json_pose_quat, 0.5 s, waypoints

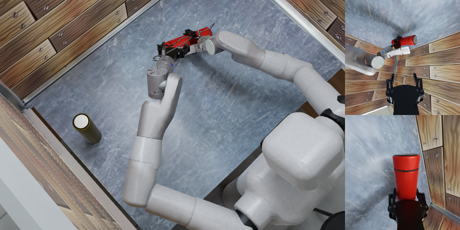R 609 -234 100, 60 -4 -80, 73 -36 58, 66. L 546 -78 360, 39 -69 -61, 80 59 -14, 70. Camera 137 357 1508, 20 -21 -96, -72 -69 0
{"right": {"position": [0.609, -0.234, 0.100], "rotation": [0.197, 0.787, 0.529, 0.251], "gripper": 0.066}, "left": {"position": [0.546, -0.078, 0.360], "rotation": [0.360, 0.376, 0.815, -0.255], "gripper": 0.070}}

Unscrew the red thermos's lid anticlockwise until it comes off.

{"right": {"position": [0.600, -0.203, 0.186], "rotation": [0.172, 0.663, 0.503, 0.527], "gripper": 0.025}, "left": {"position": [0.547, -0.078, 0.360], "rotation": [0.360, 0.376, 0.815, -0.254]}}
